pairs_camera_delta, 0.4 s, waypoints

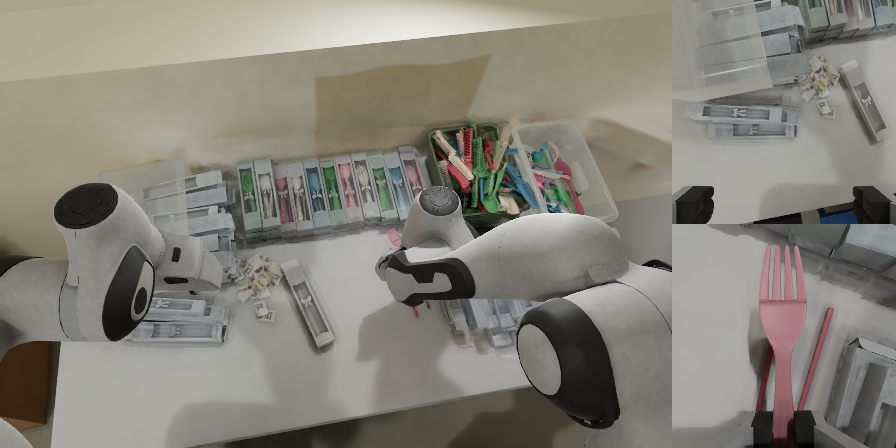R 177 87 1076, -1 46 89, 87 -44 23, 11. L -280 107 782, 1 46 89, 100 0 -1, 78. Camera 1062, 2 -47 -88

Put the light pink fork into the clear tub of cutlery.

R: position x=+95 y=-64 z=-108 rotation rx=-1.1 ry=+2.9 rz=+6.9 grip=-3
